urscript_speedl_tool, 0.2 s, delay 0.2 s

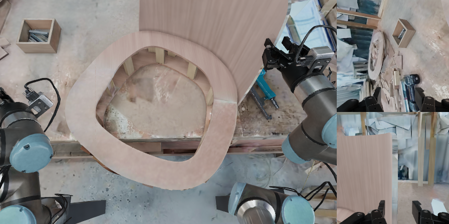R 319 513 403, -14 30 94, 99 0 15, 48. L -457 604 261, -63 49 61, 35 87 -34, 59. Camera 999, 2 94 35, 100 -2 0

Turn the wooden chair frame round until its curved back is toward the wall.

speedl(in_tool([-0.002, 0.000, 0.002, 0.00, 0.00, 0.00]), a=5) # right
rq_move(116) # right
speedl(in_tool([0.000, 0.000, 0.000, 0.00, 0.00, 0.00]), a=5) # left
rq_move(82) # left
